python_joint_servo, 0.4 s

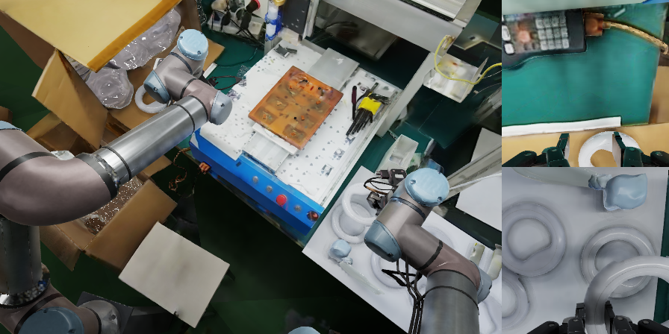R joints 66 -82 117 -134 -92 -4, 523 -402 127, 13 -10 -99, 33 94 -5, 23. L joints 72 -54 76 -114 -69 -81, 760 306 134, 16 34 -93, -90 43 1, 49. Camera 186 -100 994, 39 11 -91, 28 -96 0
right.servo_j([1.150, -1.438, 2.050, -2.335, -1.605, -0.078])
right.gripper.move(0.023)
left.servo_j([1.259, -0.946, 1.327, -1.995, -1.196, -1.420])
left.gripper.move(0.049)

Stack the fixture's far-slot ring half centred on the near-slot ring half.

right.servo_j([1.094, -1.335, 2.230, -2.593, -1.554, -0.116])
right.gripper.move(0.000)
